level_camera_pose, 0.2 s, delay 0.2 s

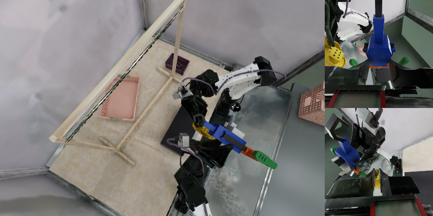R 147 655 144, -17 -18 -97, -71 70 -1, 14. L 211 582 54, 64 -21 74, 15 -91 -39, 62. Camera 1007, 0 95 31, 100 0 0
R537664286483482403429570499014 L553646263564479574515409461062

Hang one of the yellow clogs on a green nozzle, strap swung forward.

R536662286482480404428569500000 L553646263564479574515409461022
